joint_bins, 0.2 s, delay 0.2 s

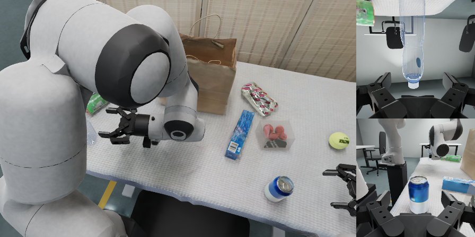R joints 59 -86 -110 -122 -20 85 -155, 299 -375 133, -19 97 -17, 98 19 0, 85. L joints -16 25 -7 -142 57 80 -36, 308 353 161, -19 98 0, -98 -19 0, 85. Camera -15 6 811, 52 15 -84, 28 -96 1

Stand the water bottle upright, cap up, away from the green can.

done
